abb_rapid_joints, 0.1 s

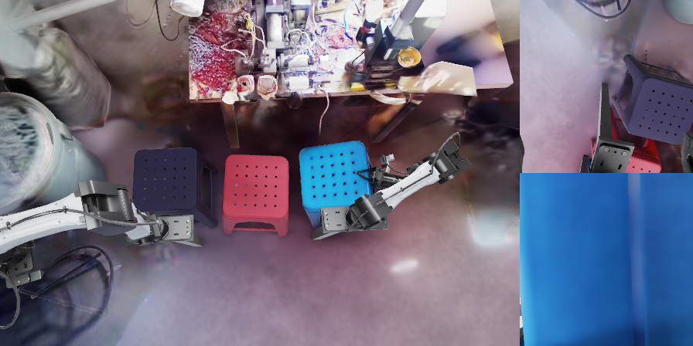R joints -63 183 98 -58 -45 -69, 201 -440 -236, 37 83 -42, -6 -42 -90, 64. L joints 105 82 87 -88 0 0, -66 556 235, -3 12 -99, 97 26 0, 98. Camera -117 11 1087, 26 -2 -97, -6 -100 1
T_ROB_R: MoveAbsJ [-62.9,183.3,97.8,-58.4,-45.1,-69.3], vmax, fine, tool0;
T_ROB_R: g_MoveTo 64.0;
T_ROB_L: MoveAbsJ [104.9,82.2,87.3,-87.8,0.0,0.0], vmax, fine, tool0;
T_ROB_L: g_MoveTo 98.2;

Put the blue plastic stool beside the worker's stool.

T_ROB_R: MoveAbsJ [-62.4,174.2,87.1,-61.5,-48.4,-72.6], vmax, fine, tool0;
T_ROB_R: g_MoveTo 22.6;
